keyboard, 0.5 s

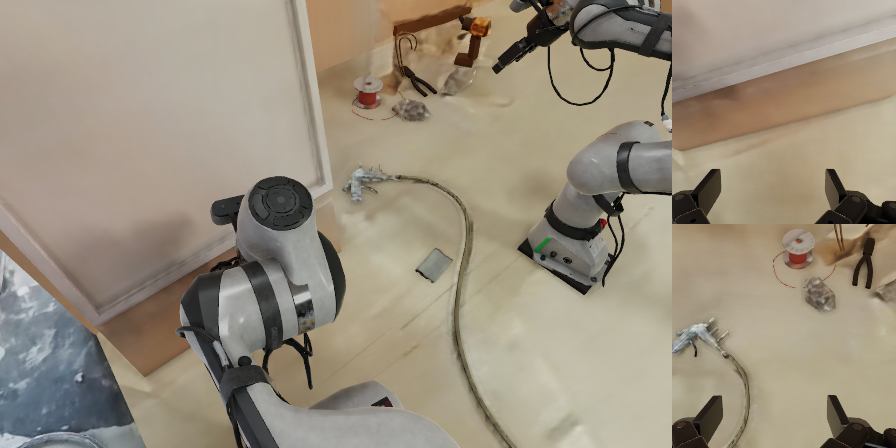R 444 546 983, -32 88 36, 76 1 65, 90. L -146 632 399, -25 91 33, 91 10 40, 90. Camera 945, 0 78 63, 100 0 0

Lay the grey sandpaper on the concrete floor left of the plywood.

L> d54 f32 w29 k4 e12
